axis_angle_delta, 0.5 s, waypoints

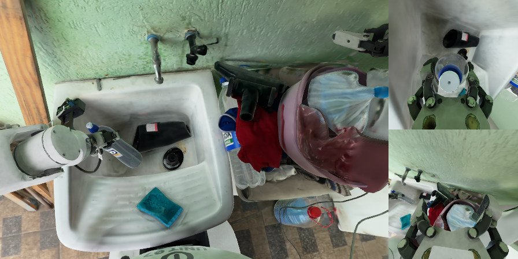R 455 -341 661, 79 23 -57, 29 -96 2, 120. L 386 179 270, 33 -25 -91, 27 -90 35, 58. Camera 186 3 984, 29 -10 -95, -8 -99 8

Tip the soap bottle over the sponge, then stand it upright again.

left position: 3.2 1.6 -5.6; rotation: 0.67 -0.72 -0.19 16.2; gripper: 1.8
